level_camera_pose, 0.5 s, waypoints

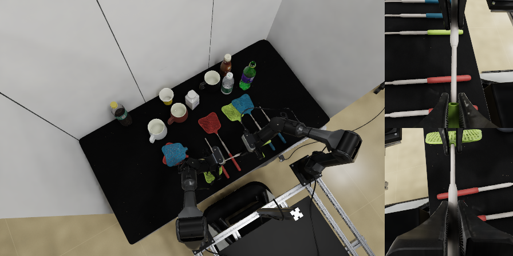R 206 1189 246, -60 69 -40, -37 20 91, 8. L 115 1205 206, 67 71 23, 41 -10 -91, 9. Camera 1362, -1 96 29, 100 1 0
R551797312440569460463520591008 L529801301567571523541490409009

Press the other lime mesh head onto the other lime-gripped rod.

R552798311440570460463520591000 L529800301565573521540491409000
